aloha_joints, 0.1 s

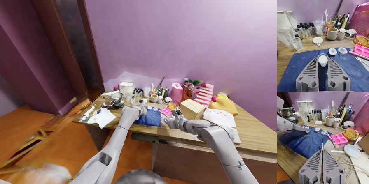R joints -64 -20 6 -136 15 -70 14, 533 -214 45, 73 24 -64, 31 -95 0, 2. L joints 36 -7 21 -97 -5 61 9, 681 -31 34, 75 -24 -61, -30 -95 0, 43. Base. Camera 43 24 615, 87 0 -50, 0 -100 0
[0.621, -0.125, 0.373, -1.695, -0.080, 1.060, 0.151, 0.36, -1.122, -0.356, 0.103, -2.380, 0.259, -1.228, 0.240, 0.02, 0.000, 0.000, 0.000]

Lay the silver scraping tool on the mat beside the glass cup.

[0.620, -0.124, 0.373, -1.694, -0.082, 1.060, 0.152, 0.31, -1.119, -0.356, 0.106, -2.379, 0.260, -1.231, 0.240, 0.00, 0.000, 0.000, -0.001]
